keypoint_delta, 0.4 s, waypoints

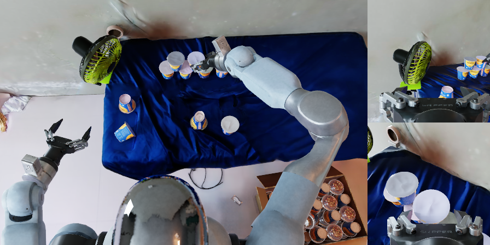R 64 1050 741, -42 74 52, 77 0 63, 82. L -355 950 421, 27 31 91, 96 -2 -28, 104. Camera 1159, 0 91 41, 100 0 0

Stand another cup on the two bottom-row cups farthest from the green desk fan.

R535459455501501492486500495 L500500500504500499496500501
